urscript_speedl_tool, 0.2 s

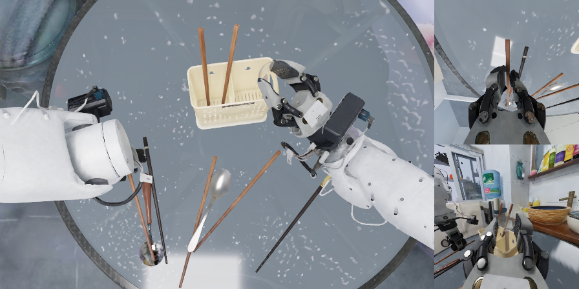R 82 732 281, -69 -47 56, 61 5 79, 35. L -166 898 171, 1 99 16, 95 -5 30, 6. Camera 943, 0 97 22, 100 0 0

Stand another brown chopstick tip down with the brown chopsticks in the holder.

speedl(in_tool([-0.019, -0.001, -0.009, 0.00, 0.00, 0.00]), a=5) # right
rq_move(255) # right
speedl(in_tool([0.026, 0.046, -0.136, -0.28, 0.46, 0.26]), a=5) # left
rq_move(255) # left
